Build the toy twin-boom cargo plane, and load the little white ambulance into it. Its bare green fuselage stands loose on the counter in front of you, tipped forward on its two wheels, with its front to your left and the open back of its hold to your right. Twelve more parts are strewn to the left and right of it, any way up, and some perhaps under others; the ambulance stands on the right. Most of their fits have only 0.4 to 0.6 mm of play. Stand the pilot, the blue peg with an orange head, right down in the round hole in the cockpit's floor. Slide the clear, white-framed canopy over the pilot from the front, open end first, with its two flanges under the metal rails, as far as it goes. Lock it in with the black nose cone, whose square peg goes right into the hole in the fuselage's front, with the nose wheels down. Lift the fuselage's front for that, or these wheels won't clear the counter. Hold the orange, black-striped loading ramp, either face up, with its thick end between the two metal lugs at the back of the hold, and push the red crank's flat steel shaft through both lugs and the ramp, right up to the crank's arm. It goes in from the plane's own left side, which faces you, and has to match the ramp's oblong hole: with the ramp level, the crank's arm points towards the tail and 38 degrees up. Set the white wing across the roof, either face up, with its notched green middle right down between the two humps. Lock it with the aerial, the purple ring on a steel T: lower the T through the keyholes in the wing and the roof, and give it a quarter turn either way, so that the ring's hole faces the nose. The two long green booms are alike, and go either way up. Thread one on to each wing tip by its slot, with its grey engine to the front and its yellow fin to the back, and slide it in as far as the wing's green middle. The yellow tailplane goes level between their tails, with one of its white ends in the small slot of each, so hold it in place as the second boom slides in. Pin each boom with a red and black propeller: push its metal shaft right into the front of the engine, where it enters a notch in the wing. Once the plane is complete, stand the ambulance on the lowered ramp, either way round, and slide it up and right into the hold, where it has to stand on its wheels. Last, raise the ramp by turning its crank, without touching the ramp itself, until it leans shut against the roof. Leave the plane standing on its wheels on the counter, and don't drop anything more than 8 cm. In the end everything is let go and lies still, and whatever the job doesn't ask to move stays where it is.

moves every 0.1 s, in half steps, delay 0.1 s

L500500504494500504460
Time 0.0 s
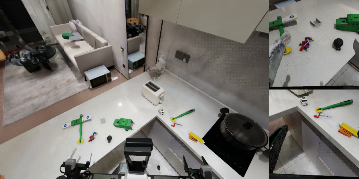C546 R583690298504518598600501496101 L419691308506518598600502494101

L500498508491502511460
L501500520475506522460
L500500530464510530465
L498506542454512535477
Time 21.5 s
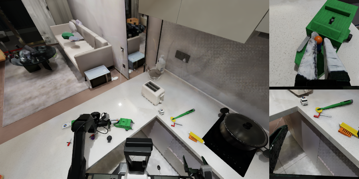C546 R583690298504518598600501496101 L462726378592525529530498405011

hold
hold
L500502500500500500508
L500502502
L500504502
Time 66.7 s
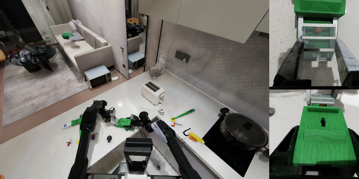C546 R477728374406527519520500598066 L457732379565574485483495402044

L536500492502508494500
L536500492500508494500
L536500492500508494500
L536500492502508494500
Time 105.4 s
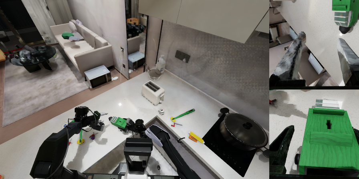C546 R468727372411516542543500590083 L445683362555561557464579450052

R514498505
R520498501
R538494492
R551490485
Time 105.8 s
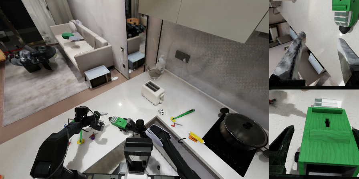C546 R470727372411516543544500590083 L445683362555561557464579450052

R561482478
R565474478502502498500
R583476479495504490500
R599478482491504483500
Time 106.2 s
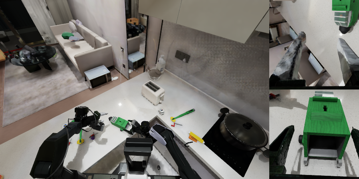C546 R481726367412518543544501590083 L445683362555561557464579450052

R619480485487506477500
R631482486486510473500
R637482486484510471500
R637482486484510471500
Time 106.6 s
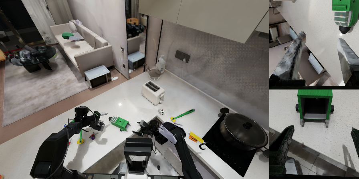C546 R502727362418538542547502588083 L445683362555561557464579450052

R638480488484510471500
R637480486486510471500
R640482488486512471500
R640484488486512471500
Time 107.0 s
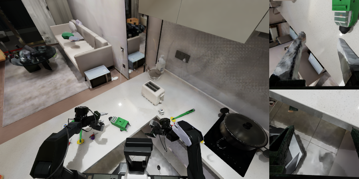C546 R527727357430560539551503586083 L445683362555561557464579450052

R640486488484512471500
R638488488484512469500
R640490490484512469500
R639492486484512469500
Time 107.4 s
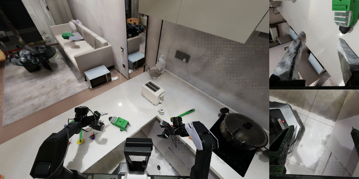C546 R553727352447578533555503584083 L445683362555561557464579450052

R639498484484512469500
R639502482482512469500
R639502482480512469500
R639502482480512469500
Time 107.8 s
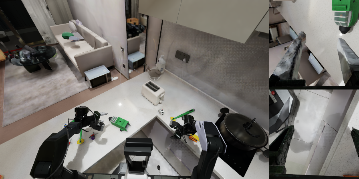C546 R578727348467591525559500581083 L445683362555561557464579450052

R637506480480512469500
R637508476480512469500
R637510476480512471500
R635510476480512471500
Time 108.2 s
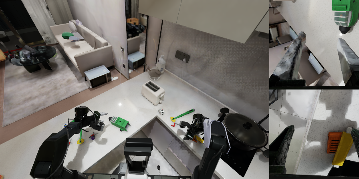C546 R604727344489598514563496578083 L445683362555561557464579450052

R629510476480510471500
R619510475480510475500
R585510481485508483500
R557510487491506490500
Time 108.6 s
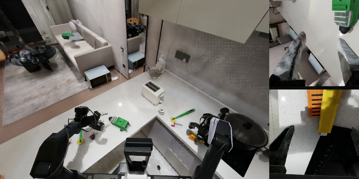C546 R627727340509600502566492575083 L445683362555561557464579450052

R526510492496502496500
R510506495
R504504498
R504502498
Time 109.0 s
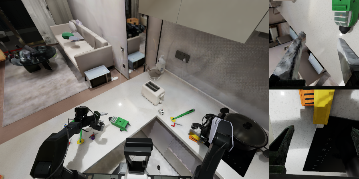C546 R631728339512599500567492574083 L445683362555561557464579450052

R504502498
R504502498
R502502498
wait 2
R500500500498500500470
R500500500498500500470
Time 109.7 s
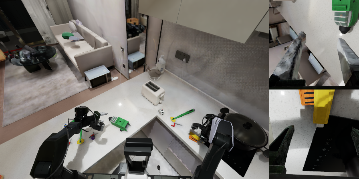C546 R631728338512599499567492574077 L445683362555561557464579450052

R500502500500500500481
hold
hold
hold
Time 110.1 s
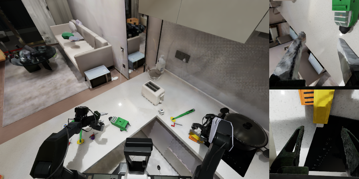C546 R632728338512599499567493574053 L445683362555561557464579450052

hold
R498510502
R498520504502500502500
R498538506502500504500
R498554506500502506500
R500556502
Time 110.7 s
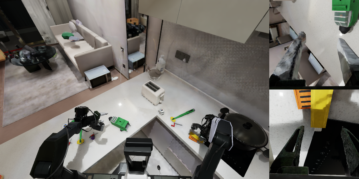C546 R632732340512599501567491574053 L445683362555561557464579450052

R500550498
R500536496
R498524498
R498512498
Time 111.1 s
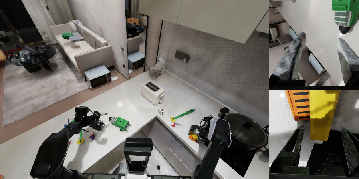C546 R632740340511599500567493574053 L445683362555561557464579450052

R498506500
hold
hold
hold
R500502500502500500464
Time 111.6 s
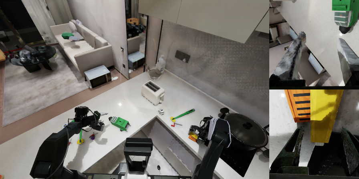C546 R632741340510599500567493574053 L445683362555561557464579450052

R500502500502500500464
R500500498500500500477
R500500500500500500489
R500500500500500500489
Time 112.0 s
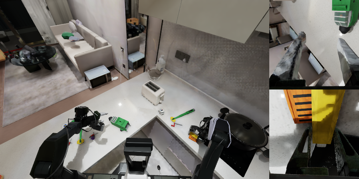C546 R632741340510599501567493574029 L445683362555561557464579450052

R500498500500500500489
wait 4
R500490502500498500490
R498482504
R499460516500486498490
R500442530500474496490
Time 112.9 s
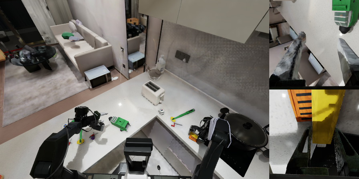C546 R632739339509600499566494575029 L445683362555561557464579450052

R499438550500458494490
R498442564498446494490
R496462572496440494490
R496480574494438494490
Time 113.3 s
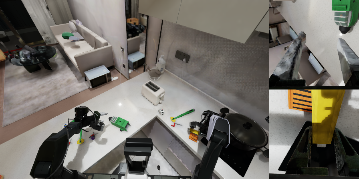C546 R632728348512599501539494592029 L445683362555561557464579450052

R492508571492438496490
R492524571492438496490
R494546566492440496490
R494560564492442496490
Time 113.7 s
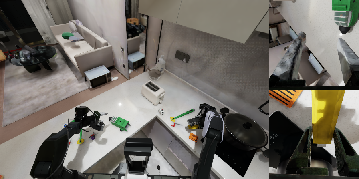C546 R631727362514599503495497600029 L445683362555561557464579450052

R495568550492456496490
R494570538494468498490
R495558516494482500490
R498546504496494500490
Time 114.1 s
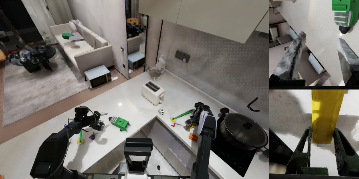C546 R631737371515599504468501595029 L445683362555561557464579450052

R500528500
R500516500
R500508500
R500506502
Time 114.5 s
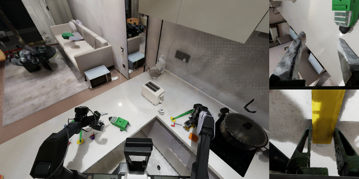C546 R631741371515599503466502594029 L445683362555561557464579450052

hold
hold
hold
hold
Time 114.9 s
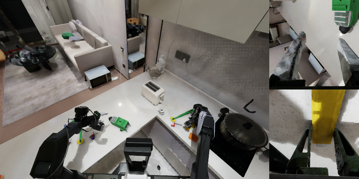C546 R631742371515599503466502594029 L445683362555561557464579450052

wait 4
R500500500500500500514
R500498500500500500513
R500500500500500500510
hold
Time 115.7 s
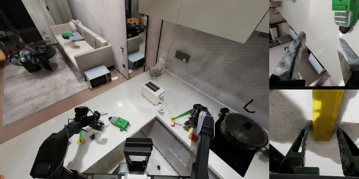C546 R631742371515599503466502594040 L445683362555561557464579450052

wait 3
R498490500
R496480502
R494460500502502500500
R494446500
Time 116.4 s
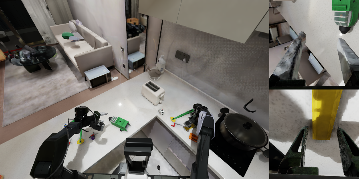C546 R630740371515599503466502594041 L445683362555561557464579450052

R486446499508516498500
R478452501514528497500
R464470498522542501500
R458480496528554500500
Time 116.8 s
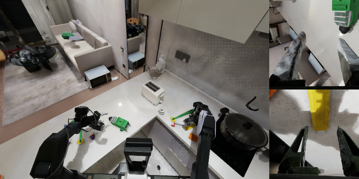C546 R627733371517598506481497598041 L445683362555561557464579450052

R451484493528558504500
R450482495530556506500
R452484495533556508500
R451486493531558510500
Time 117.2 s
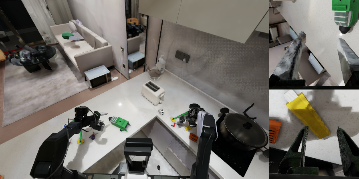C546 R619733371519597518524478595041 L445683362555561557464579450052

R451488493531556512500
R452490497531556514500
R451492493531554518500
R452492495531554520500
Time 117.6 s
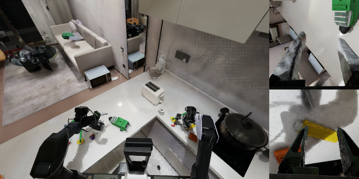C546 R610733370521593530563464569041 L445683362555561557464579450052

R453492493531554524500
R452492495532552526500
R453494493532550528500
R453496493530550528500
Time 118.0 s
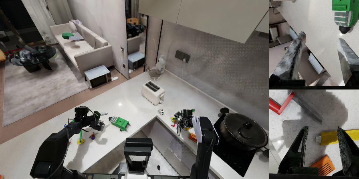C546 R602732370520589542590466529041 L445683362555561557464579450052

R453498491528548532500
R451498493530546534500
R455498493528544534500
R457498493524540533500
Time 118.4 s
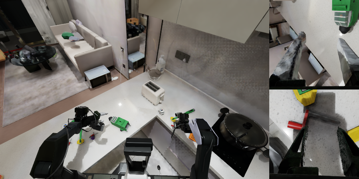C546 R593732370517583554598487489041 L445683362555561557464579450052

R470498494515526523500
R480498495509514515500
R492498496504508508500
hold
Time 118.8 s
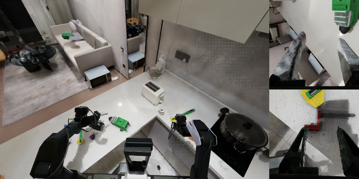C546 R588732369516579559596503471041 L445683362555561557464579450052

hold
hold
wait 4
R500508504502500498486
R500518506502498498486
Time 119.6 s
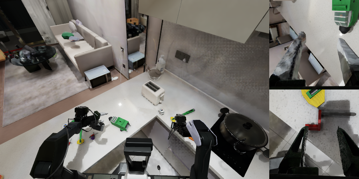C546 R588732369516579560595503470039 L445683362555561557464579450052

R501534512504498496491
R503550514506498496500
R505552516504500496500
R507552514
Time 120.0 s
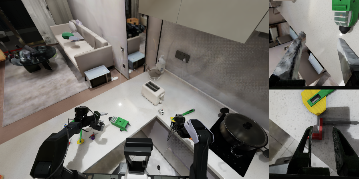C546 R588735373517574565596503471028 L445683362555561557464579450052

R507542516
R505532518
R505524514
R505518510
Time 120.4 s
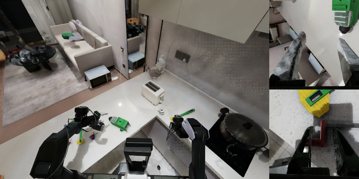C546 R588742375518575564596502471028 L445683362555561557464579450052

R504512506
R504506504
R504506500
R504506500
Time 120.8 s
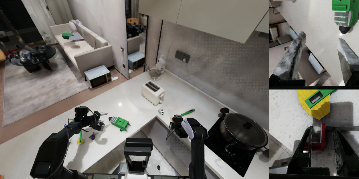C546 R589743376518575564596502471028 L445683362555561557464579450052

R504506500
R502506500
R502504498
R502504498
R500504498
hold
R500504498
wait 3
R500502498500500500473
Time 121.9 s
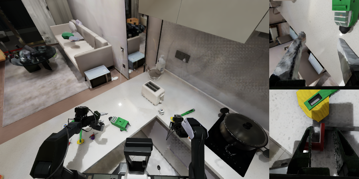C546 R589743377518574564596502471028 L445683362555561557464579450052

R500502498500500500473
R498502498500498500485
hold
hold
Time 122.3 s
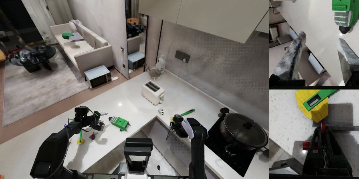C546 R590743377518574565596502471005 L445683362555561557464579450052

hold
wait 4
R496492498
R492484498498498500497
R470472502498486500497
